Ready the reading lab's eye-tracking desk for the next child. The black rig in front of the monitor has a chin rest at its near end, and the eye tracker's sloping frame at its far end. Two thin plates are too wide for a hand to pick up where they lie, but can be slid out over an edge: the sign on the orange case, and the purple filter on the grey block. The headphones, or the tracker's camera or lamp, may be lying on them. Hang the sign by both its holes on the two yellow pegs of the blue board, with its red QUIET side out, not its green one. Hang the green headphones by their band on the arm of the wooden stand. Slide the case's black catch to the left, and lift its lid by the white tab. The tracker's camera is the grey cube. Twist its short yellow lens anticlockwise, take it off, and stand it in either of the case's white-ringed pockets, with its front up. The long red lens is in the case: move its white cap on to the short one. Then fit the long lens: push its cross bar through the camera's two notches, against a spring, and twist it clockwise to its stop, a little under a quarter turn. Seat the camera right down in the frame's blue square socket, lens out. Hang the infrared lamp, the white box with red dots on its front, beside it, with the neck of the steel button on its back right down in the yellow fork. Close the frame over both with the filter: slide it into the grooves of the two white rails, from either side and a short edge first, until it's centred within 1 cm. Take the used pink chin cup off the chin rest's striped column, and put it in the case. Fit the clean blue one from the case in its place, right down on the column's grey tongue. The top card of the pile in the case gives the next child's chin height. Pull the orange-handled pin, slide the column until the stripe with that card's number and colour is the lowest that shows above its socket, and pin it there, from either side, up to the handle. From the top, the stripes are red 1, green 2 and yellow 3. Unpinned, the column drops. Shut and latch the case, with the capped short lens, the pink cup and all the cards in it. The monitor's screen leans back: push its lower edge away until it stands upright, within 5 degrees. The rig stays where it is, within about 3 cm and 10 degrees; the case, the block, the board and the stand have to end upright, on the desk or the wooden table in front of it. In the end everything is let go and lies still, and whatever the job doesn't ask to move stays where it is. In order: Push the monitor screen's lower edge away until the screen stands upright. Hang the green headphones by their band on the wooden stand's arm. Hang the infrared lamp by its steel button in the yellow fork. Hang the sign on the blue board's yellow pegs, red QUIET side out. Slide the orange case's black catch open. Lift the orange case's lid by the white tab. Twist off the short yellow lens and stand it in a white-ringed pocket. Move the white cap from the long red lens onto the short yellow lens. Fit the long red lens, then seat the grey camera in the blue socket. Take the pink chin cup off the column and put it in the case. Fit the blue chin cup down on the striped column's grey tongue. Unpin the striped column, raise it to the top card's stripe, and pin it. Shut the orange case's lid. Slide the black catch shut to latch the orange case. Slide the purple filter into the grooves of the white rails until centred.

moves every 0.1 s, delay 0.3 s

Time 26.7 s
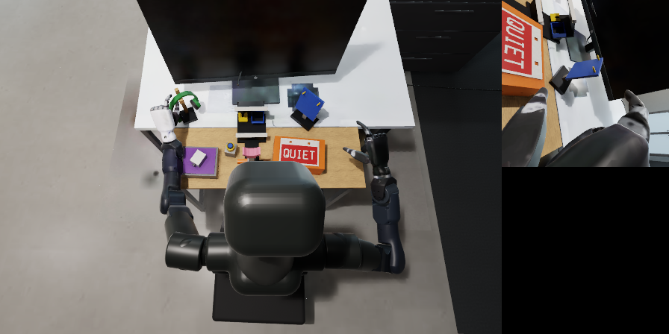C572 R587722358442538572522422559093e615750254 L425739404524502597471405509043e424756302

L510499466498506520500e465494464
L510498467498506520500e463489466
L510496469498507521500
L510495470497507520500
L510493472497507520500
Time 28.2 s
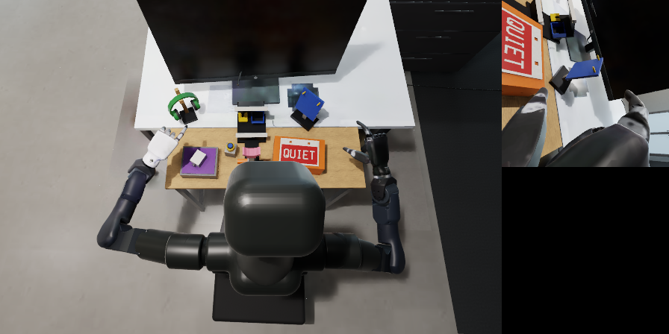C572 R587722358442538572522422559093e615750254 L437735364543539581558419508063e385733272

L505503493500512517500e492467513
L503506494501512516500e494468515
L502507495501513517500
L502510496501512517500
L503511497501512516500
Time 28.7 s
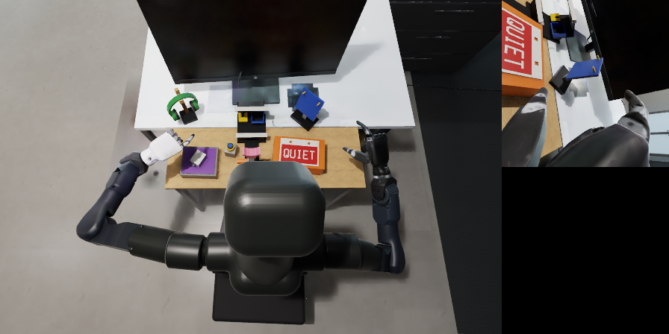C572 R587722358442538572522422559093e615750254 L439737358547553571579439494063e379717277

L504515496501512515500e501482518
L504516497501512515500e502481519
L503518496502513516500
L504518496502513516500
L505522495501512515500
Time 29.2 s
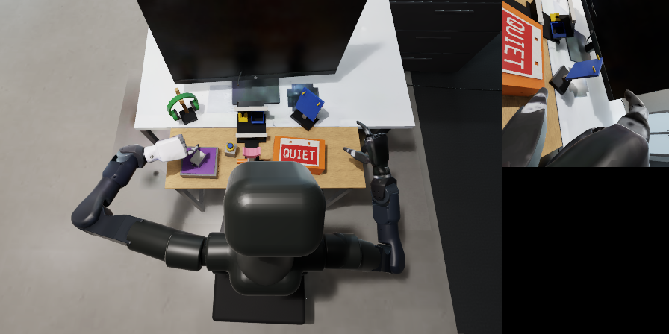C572 R587722358442538572522422559093e615750254 L440745355545566561589462474063e379709285

L507521496501511512500
L506515497501508508500e504490514
L505512498501507507500e504489513
L503510498502506507500
L503509500502505506500
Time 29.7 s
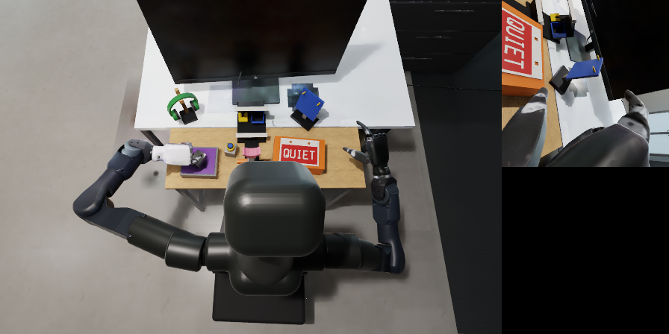C572 R587722358442538572522422559093e615750254 L440756352539575554589486456063e381705291

L503509499501504504500
L504507499501504503500e503490509
L503507498501503503500e503486510
L501504500501503504500
L502503500501503504500
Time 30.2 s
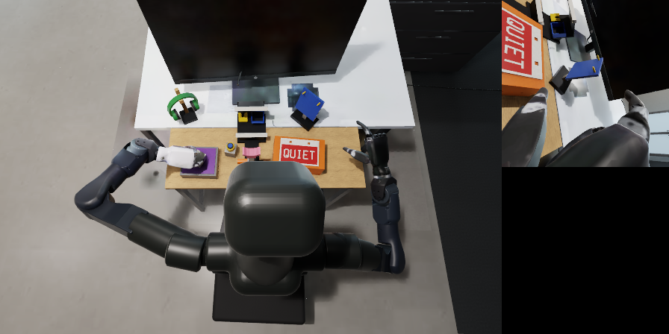C572 R587722358442538572522422559093e615750254 L440761350536578551586495449063e382703295

L502504500501503503500
L501504499
L502502500e502494504
Le501493504
L501499501
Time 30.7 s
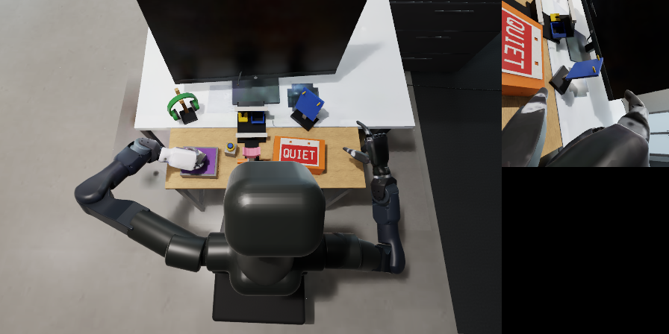C572 R587722358442538572522422559093e615750254 L440763350534580550584499446063e383699298

L501498502
hold
hold
L502505505
L503509509
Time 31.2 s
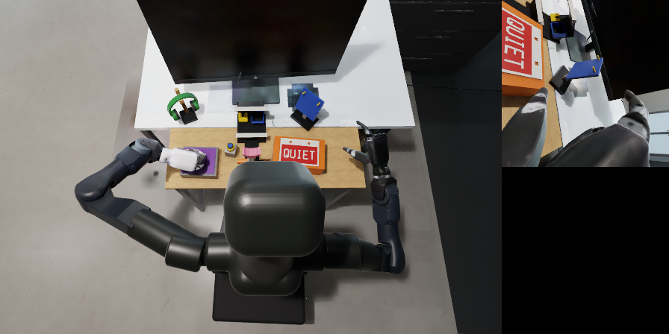C572 R587722358442538572522422559093e615750254 L440764350533580549583500444063e384698300

L504511509
L504510507e507497513
L503509504e507494513
L503506504
L503504506
L503506505
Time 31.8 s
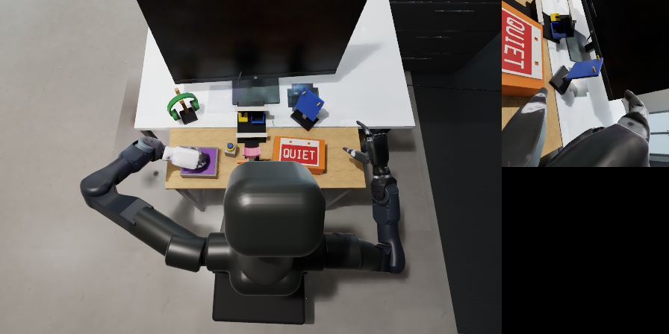C572 R587722358442538572522422559093e615750254 L441768353534580550583499445063e386699303

L503507504
L503506502e505496508
L502504500500500500460e504494506
L500501500500501501460
L500499501501500500460
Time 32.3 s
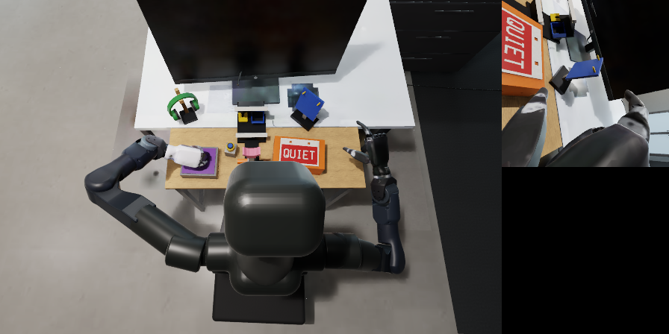C572 R587722358442538572522422559093e615750254 L443770355534580550583500445063e388700306

L501499501501500500461
L501499501500500500461
L500500500
hold
hold
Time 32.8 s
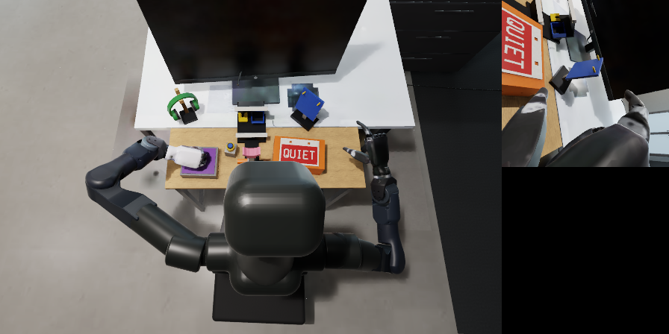C572 R587722358442538572522422559092e615750255 L443771355533580551583500445043e388698307

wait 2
R495498500498497501476 L500489500
R492496500497494503476 L500478500
R485492499496490504493 L501468501502501499490
R480489499495486505500 L501464502504501498490
R476486499495484505500 L508468502508504495490e497482495
R475485500495483505500 L514472500512508491490e498489497
R472484500495482505500 L517476497513509490490
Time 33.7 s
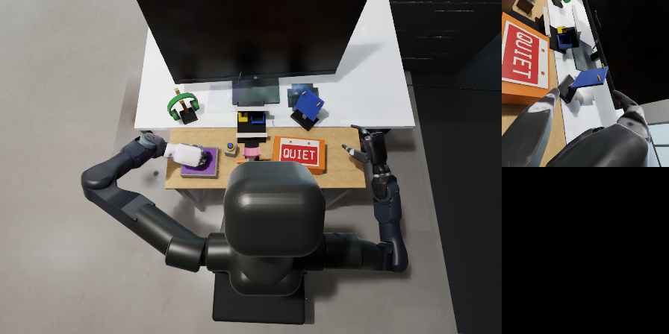C572 R582721357433538564520427565068e617748256 L444764355534579550583500444043e388694306

R471484501495483505500 L517478495514508491490
R469483501496483505500 L519477494515508491490
R468483501496482506500 L520476493515508490490
R466482500495482506500 L520476493515507490490
R465482500496483505500 L520476493515507491490
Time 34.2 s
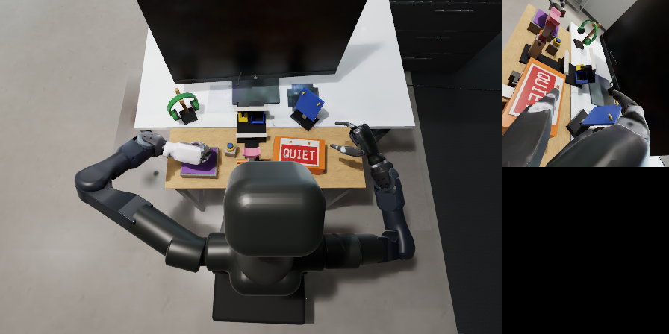C572 R569716357414535536506437577068e621743267 L452750355552561560575500434043e386690304

R478487502498490503500e490503525 L512486495509504495490
R478487502498490504500e487505525 L513485495510504494490e497512494
R470485500496486506500 L518479494514505492490e497516494
R475489500497489504500 L514484494509503493490
R474487500498489504500 L515485493509503495490
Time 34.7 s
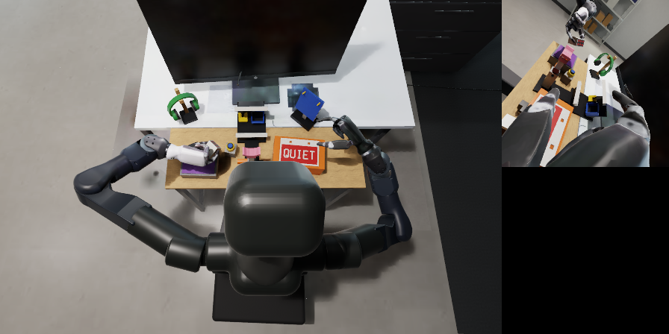C572 R555710356405530509490444582068e619741281 L462740354567538564568504427043e385692303

R469487499495486506500 L520480492514505494490
R474490500496489504500 L517482493511505494490e500517498
R473488499497489504500 L518481493510504494490e501521498
R468487497496486506500e475504529 L522480491513504493490
R474489498497488505500e478505524 L518485491510503494490
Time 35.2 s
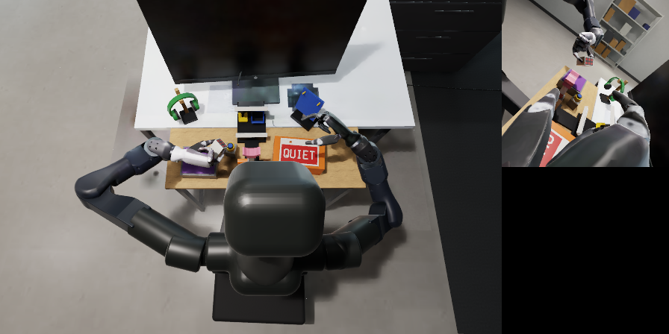C572 R542705355403522487477449583068e614742292 L470731352574517565564512424043e385696302

R473489498497488505500 L519481492510504494490
R471489497495486505500 L522476491514504494490e506522504
R475490497496489504500 L520479492512504494490e506526503
R476491496497489505500 L520479492510503493490
R475491494496486505500 L523479491512503495490
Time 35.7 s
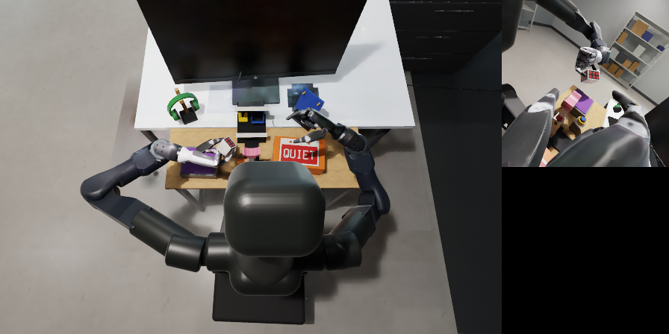C572 R530701354407513466464453581068e605743302 L479722349578498562561521424043e386703302

R477492495496488505500 L521479491512504495490
R480492495497489505500 L522476492512504496490e514522511
R482493495497489504500 L524474492514503496490e518525514
R483494495497490504500 L524474490513504494490
R487494496498492504500 L522479491510504496490
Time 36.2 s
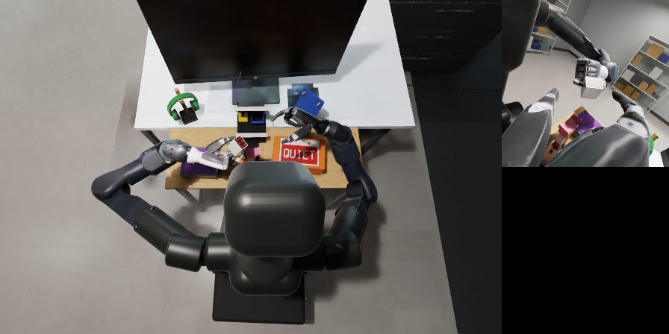C572 R519698352415504448452456576068e596743311 L489712346580480556560530426043e390710306

R491496497499494503500 L519481494510503498490
R494496497499496502500 L517480495510502498490e516508515
R495496497499496502500 L514484496508502499490e515510512
R496498498500497501500 L510488496505502499490
R497499499 L508491497504501499490
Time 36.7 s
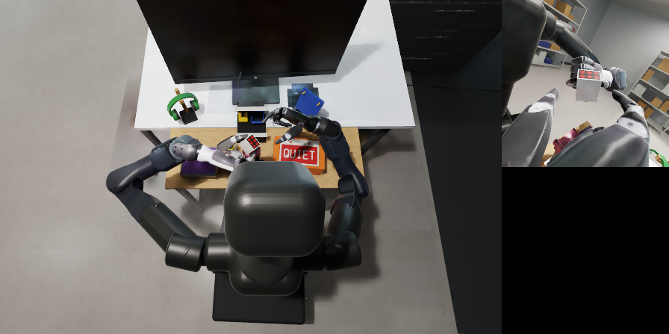C572 R514697351422497437444457571068e590743315 L500701343582466547558541429043e397716313

R498498499 L507491498505501500490
L507492499505501500490
L506492499504500500490e508502506
L506493500504500500490
L506493498504501500490
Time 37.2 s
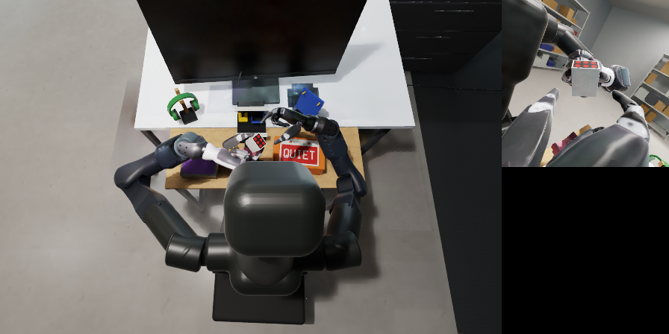C572 R512696350424496435443457570068e588743316 L504696342583463542556545431043e402717317

L505495499503501500490
L502496500
hold
hold
hold
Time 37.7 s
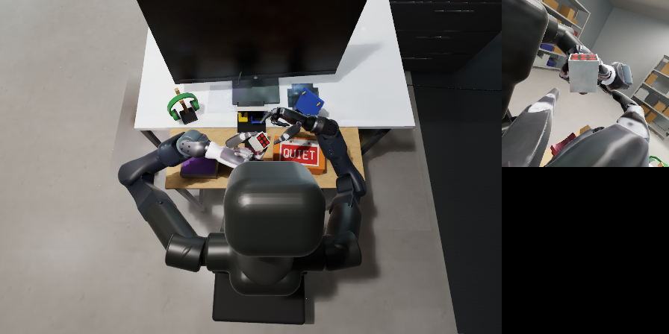C572 R512696350424496435443456569068e588743316 L507694342583461540555548432043e404717319

R495501494498499501500
R490502489496498501500
R491502491497499500500
R492503492
R492501493
R491501492499500500500
R492502494
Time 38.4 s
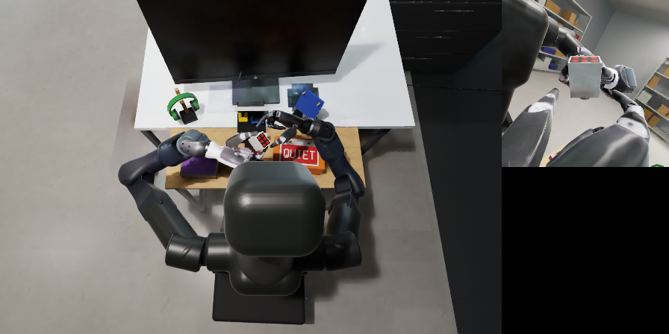C572 R509696347426494433442457569068e587744316 L507693342583461540555549432043e404717320

R495502496
R495502496
R495501496
R494502495
R494502496
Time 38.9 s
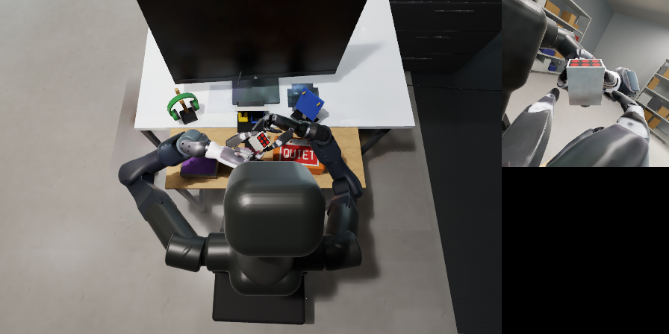C572 R506695344426493433442457569068e585746315 L507693342583461540555549432043e404717320

R496502498499500499460
R498502500499500499460
R499501501499501499460
R500501501499501499462
R500502501499501499462
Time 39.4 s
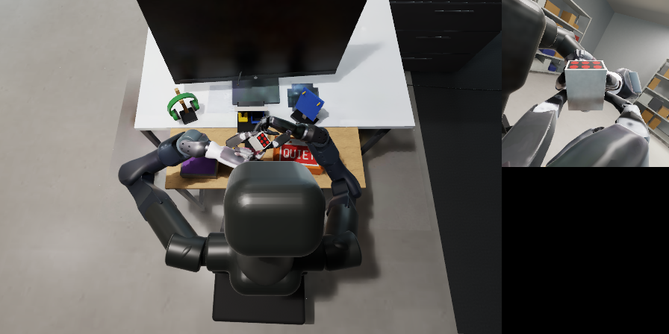C572 R504695342426493433442457569043e585747315 L507693342583461540555549432043e404717320

R499502501499501500462
hold
hold
hold
hold
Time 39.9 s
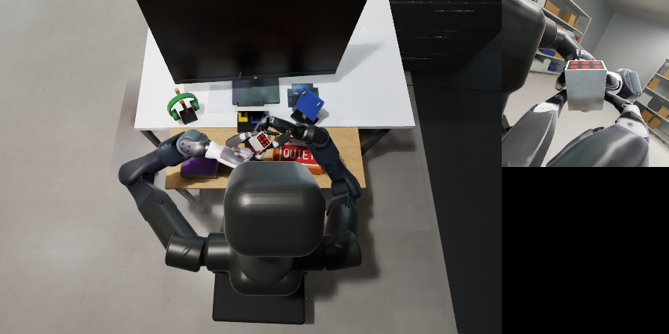C572 R504695342426493433442457569043e585747314 L507693342583461539555549432043e404717320

L500501500500500500522
L500501500500500500522
L500501500500500500518
R502497498 L500501500500500500506
R502497498
R502497499
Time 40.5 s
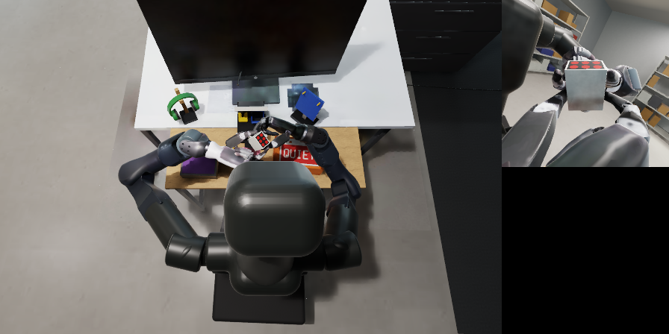C572 R503697342425493434442459570043e584747314 L507693342583461539555549433054e404717320

R502498499
R501498499 L492504495
L483507491
L478510489
L478510490
L482509492
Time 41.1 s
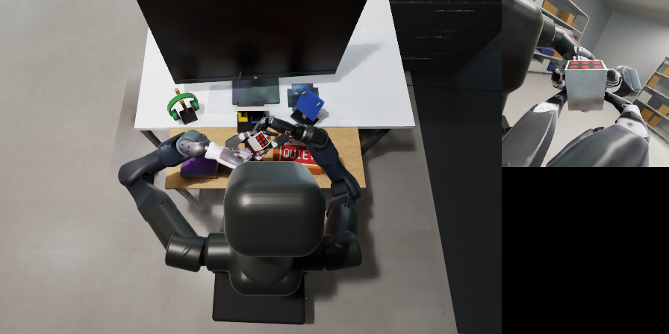C572 R503697342425493434442458570043e584747314 L506694341583460539555549433055e403717318

L485507493
L490505495e494508489
L491504496e496508491
L492503497
L493503496
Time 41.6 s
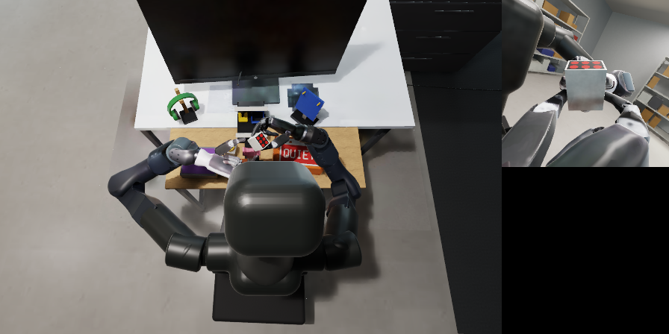C572 R503696342425493434442458570043e584747314 L498697337583460539556550433055e396719311

L492502495
L492502495
L492503496
L495502497e498506494
L497501498e500506497
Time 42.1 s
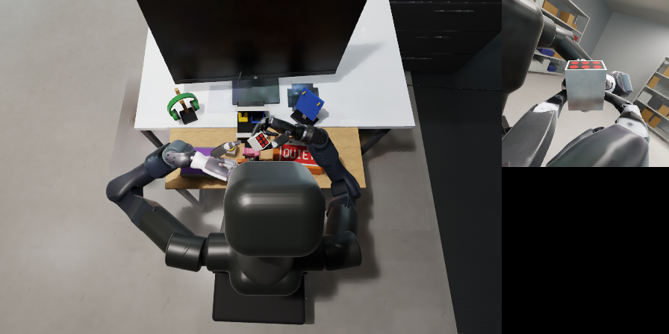C572 R503696342425493434442458570043e584747314 L495699335583460539556549433055e394721307

hold
hold
hold
hold
hold
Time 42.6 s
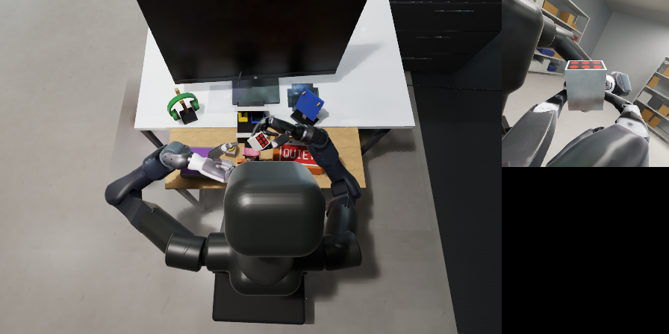C572 R503696342425493434442458570043e584747314 L493700335583460539556550434055e393722305

hold
hold
R500502502502500497490
R500505504504500494490
R499509508506500490490
R498511511509500487490
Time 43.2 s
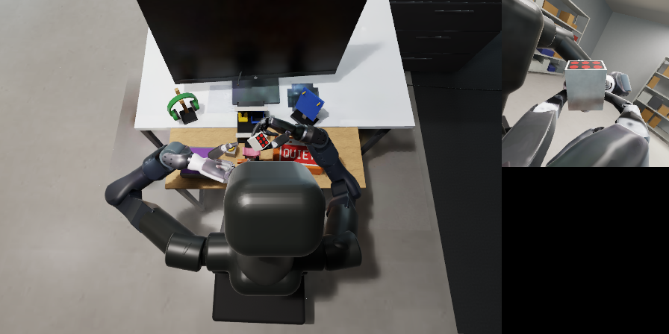C572 R503696342426493434442458570043e585747315 L493700335583460539556549433055e393722305

R498511513510500485490
R498511514511500484490
R499511515512500483490 L500502502497498501510
R499511515512500483490 L500505505494497501510
R499511514511500483490 L500510508491495501506
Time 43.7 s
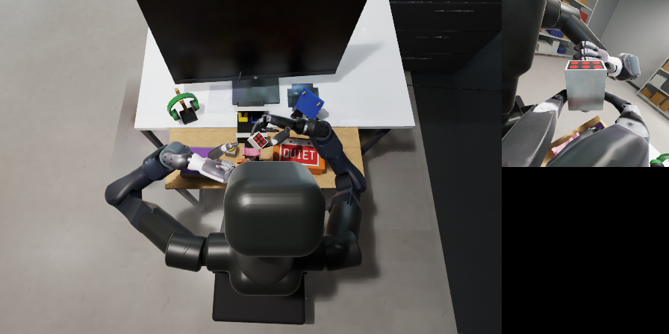C572 R503702345427514433434462565043e587740319 L493700335583460539556549433055e393722305

R499511514511500484490 L499514510488493501500
R499511515511501484490 L498518510486491501500
R499511515511501484490 L498520511485490502500
R500511514511500483490 L497521511485491502500
R500512514512500483490 L497520511485491502500
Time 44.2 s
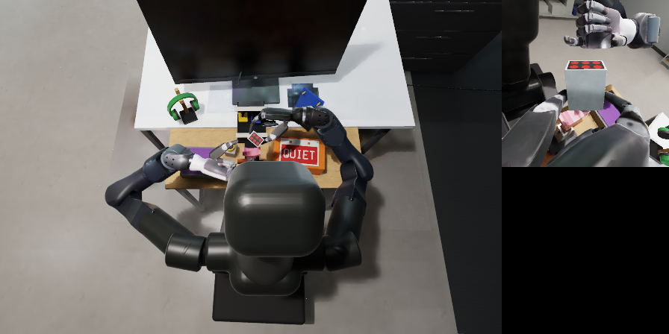C572 R502709351436546438424472558043e589728327 L493704338580467551561540431062e393723304

R499511515512500484490 L497520512485490502500
R499511515511500484490 L498519512485491502500
R499512515511500484490 L500518512485491502500
R499512514511500484490 L501516512485490502500
R498510513510500486490 L503514511486491501500
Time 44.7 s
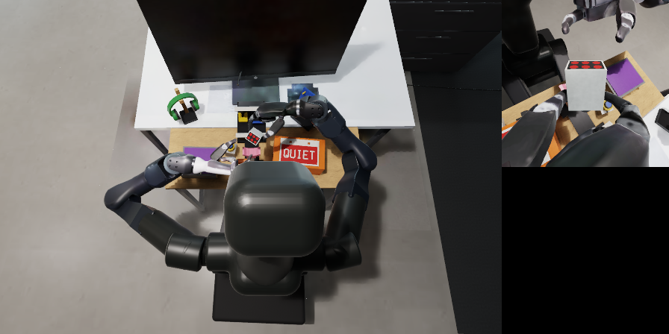C572 R501717357453572449417485554043e588717332 L491714343570486570571523434062e392725301

R498506511508501489490 L505511510489493501500e500486510
R498505508506501492490e497482505 L505508508492495501500e498480511
R498504506504500494490e499484504 L503504507494497502500
R500503505504501495490 L502502507495497501500
R501501506503501496490 L501503507495496501500
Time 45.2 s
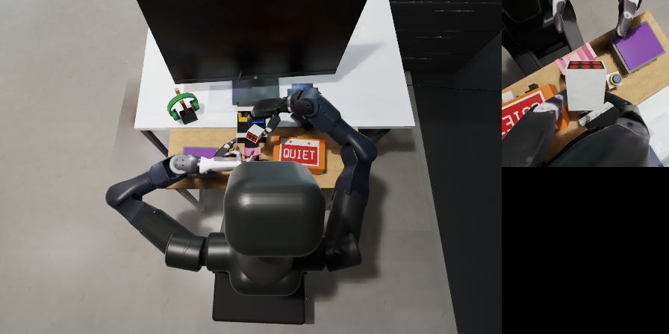C572 R501724363472588462415496553043e585709336 L492722348558508581581509441062e393724303

R501502506503501497490 L502505506495496501500e499482508
R501501505502501498490 L503504506496497501500e499478511
R501501503 L502502507496497502500
R500500502 L500499506498497501500
R500501502 L500500504
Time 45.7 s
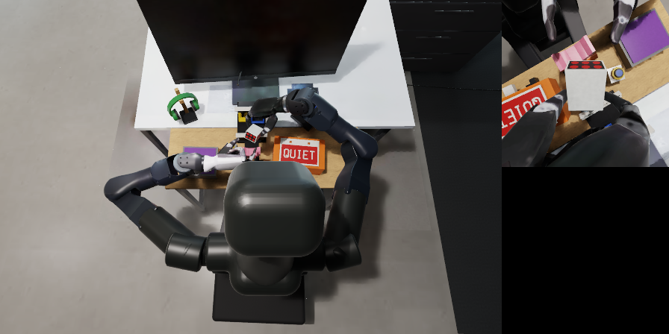C572 R500726364478591465415499552043e584705337 L494725349554517582583504445062e393719307

R501501502e502494500 L499502502e498491502
R501501502e502494500 L499501502e498491502
R501499502 L498499503
L498499503
L498500502
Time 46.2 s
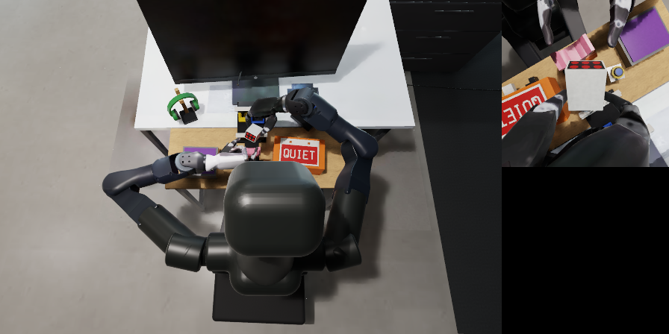C572 R500726364479592466415500552043e584704337 L495725350552520583584503446062e394715309

L499500502
hold
hold
hold
hold
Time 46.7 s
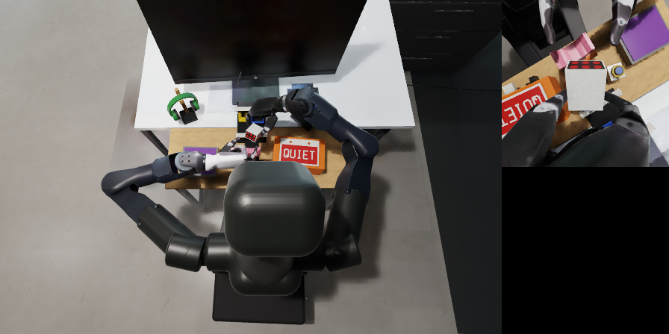C572 R501726365479592466415500553043e584703337 L494725350551520583585503447062e393714309

hold
L503501506501500499500
L506503511502501498500
L506503508
L507503506e505496508
L507503506e505493509
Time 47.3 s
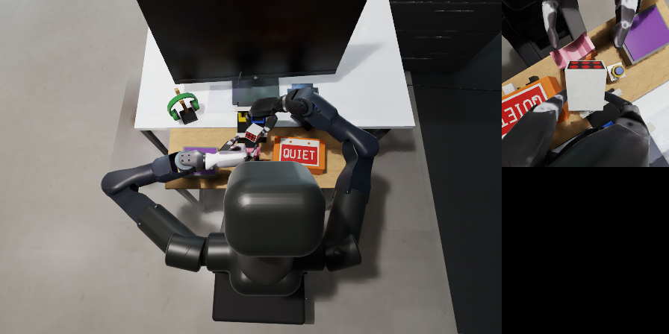C572 R501726365479592466415500553043e584703337 L494725353551519584585503448062e394714310

L507502508
L507501506
L506500503
L505501503
L505501504
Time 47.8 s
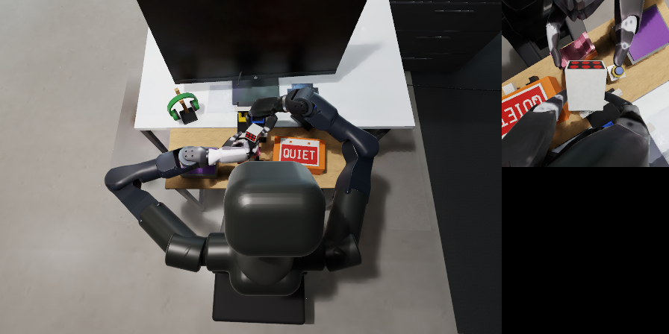C572 R501726365479592466415500553043e584703337 L496726357551518584585503448063e396713313

L506502505
L506501503e504495506
L504500500501501500460e502495504
L502499499501501500460
L501500500501500500461
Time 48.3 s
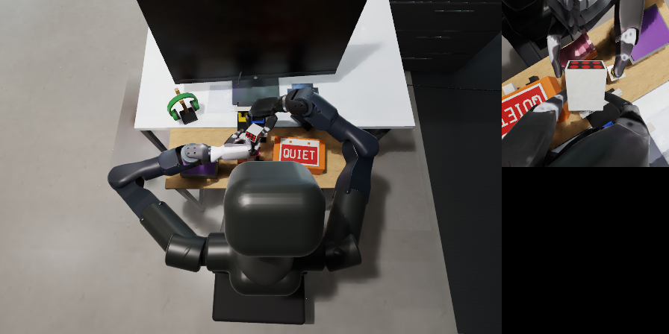C572 R501726365479592466415500553043e584703337 L498727359551518584585503448063e398714315

L502499499501500500461
L501500499500500500461
hold
hold
hold
